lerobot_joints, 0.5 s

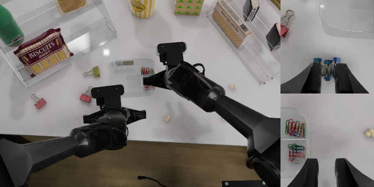R joints 38 105 -71 -22 37 50, 352 -67 82, 42 5 -91, 12 -99 0, 18. L joints -58 100 -53 45 44 -99, 255 83 58, 49 6 -87, 12 -99 0, 14. Camera 7 6 850, 36 1 -93, 4 -100 0
{"right_j1.pos": 37.7, "right_j2.pos": 104.7, "right_j3.pos": -71.0, "right_j4.pos": -21.9, "right_j5.pos": 36.7, "right_j6.pos": 50.0, "right_grip.pos": 20, "left_j1.pos": -58.3, "left_j2.pos": 100.2, "left_j3.pos": -53.2, "left_j4.pos": 45.0, "left_j5.pos": 43.9, "left_j6.pos": -99.3, "left_grip.pos": 15}

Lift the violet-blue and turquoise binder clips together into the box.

{"right_j1.pos": 37.7, "right_j2.pos": 104.7, "right_j3.pos": -71.0, "right_j4.pos": -21.9, "right_j5.pos": 36.7, "right_j6.pos": 50.0, "right_grip.pos": 20, "left_j1.pos": -58.3, "left_j2.pos": 100.2, "left_j3.pos": -53.2, "left_j4.pos": 45.0, "left_j5.pos": 43.9, "left_j6.pos": -99.4, "left_grip.pos": 1}
